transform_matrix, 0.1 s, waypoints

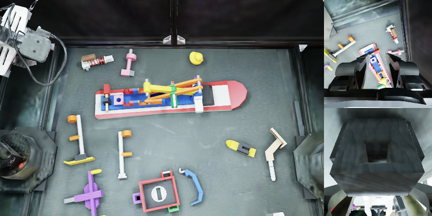R -215 -218 22, -9 61 -79, -99 -12 2, 51. L 215 343 286, 21 -12 -97, 93 -28 23, 29. Camera -127 -7 849, 35 5 -94, 3 -100 -4
right matrix: 0.082 -0.992 -0.094 -0.215 -0.781 -0.122 0.612 -0.218 -0.619 0.023 -0.785 0.022; gripper: 0.051
left matrix: 0.302 0.930 0.208 0.215 0.952 -0.282 -0.120 0.343 -0.053 0.235 -0.971 0.286; gripper: 0.029

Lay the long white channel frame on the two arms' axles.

right matrix: 0.086 -0.993 -0.083 -0.215 -0.779 -0.119 0.615 -0.218 -0.621 0.012 -0.784 0.042; gripper: 0.008
left matrix: 0.228 0.971 0.079 0.206 0.961 -0.211 -0.180 0.312 -0.158 0.117 -0.980 0.276; gripper: 0.060
